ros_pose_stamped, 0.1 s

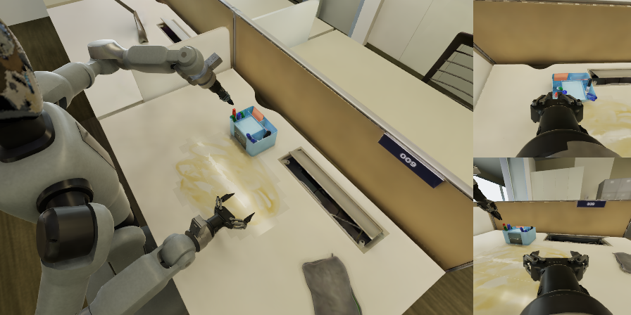R 422 -208 107, 94 18 -28, 18 -98 -1, 102. L 622 195 181, 53 -5 -85, -4 -100 3, 16. Camera 165 -551 976, 32 49 -81, 84 -54 0
right_pose: {position: {x: 0.4222, y: -0.2079, z: 0.1073}, orientation: {x: -0.796, y: -0.071, z: -0.599, w: 0.060}}
right_gripper: {position: 0.1018}
left_pose: {position: {x: 0.6220, y: 0.1955, z: 0.1813}, orientation: {x: 0.961, y: -0.013, z: 0.276, w: 0.022}}
left_gripper: {position: 0.0158}

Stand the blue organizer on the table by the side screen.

left_pose: {position: {x: 0.6459, y: 0.1991, z: 0.1781}, orientation: {x: 0.972, y: -0.006, z: 0.236, w: 0.014}}
left_gripper: {position: 0.0155}
